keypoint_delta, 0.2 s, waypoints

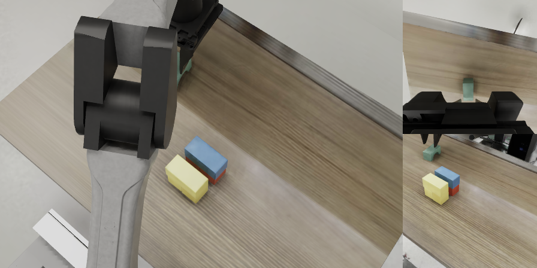R -48 693 457, 1 100 2, 88 0 -48, 36. Camera 750, 0 90 43, 100 0 0

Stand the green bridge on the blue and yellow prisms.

R502503502486500508510501495
